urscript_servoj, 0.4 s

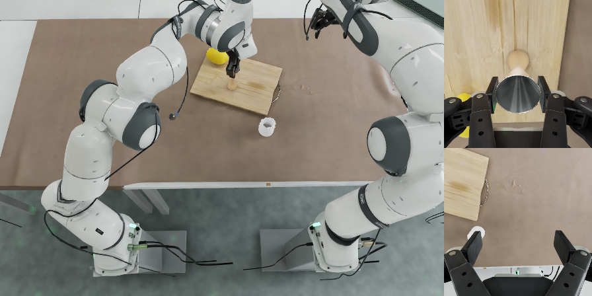R joints 14 -2 -8 -96 -1 93 9, 540 -346 323, -3 -1 -100, -3 -100 1, 88. L joints -39 34 -6 -74 3 108 69, 561 -44 121, -1 1 -100, -94 35 2, 47. Camera -194 20 1148, 39 -1 -92, -2 -100 1
servoj([0.2448, -0.0336, -0.1408, -1.6796, -0.0137, 1.6226, 0.1550]) # right
rq_move(0) # right
servoj([-0.6751, 0.6010, -0.0986, -1.2929, 0.0611, 1.8780, 1.2068]) # left
rq_move(118) # left

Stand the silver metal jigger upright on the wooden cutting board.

servoj([-0.6742, 0.5872, -0.0983, -1.3294, 0.0614, 1.9201, 1.2051]) # left
rq_move(234) # left
